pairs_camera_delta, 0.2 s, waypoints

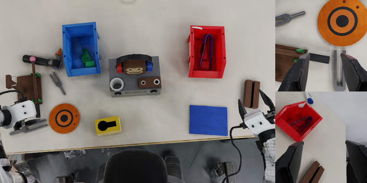R 321 20 759, -20 -85 49, 73 -46 -50, 56. L -329 70 861, 44 -3 90, 30 95 -11, 42. Camera 922, 0 -26 -97

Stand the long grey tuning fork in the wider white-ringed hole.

R: position x=+4 y=+3 z=+1 rotation rx=-0.4 ry=+0.9 rz=+0.6 grip=-1 | L: position x=-45 y=+39 z=-2 rotation rx=-13.1 ry=-15.7 rz=+1.2 grip=+1
